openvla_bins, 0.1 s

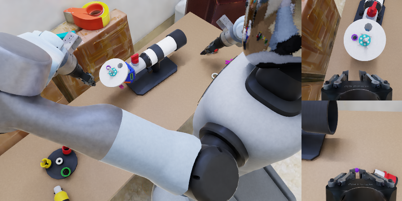R 257 -237 1199, -37 15 91, 67 -64 38, 11. L -229 -68 930, 18 24 95, 84 46 -28, 27. Camera 1415, 0 -51 -86

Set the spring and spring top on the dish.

128 128 128 128 128 128 0 118 148 141 118 127 148 65
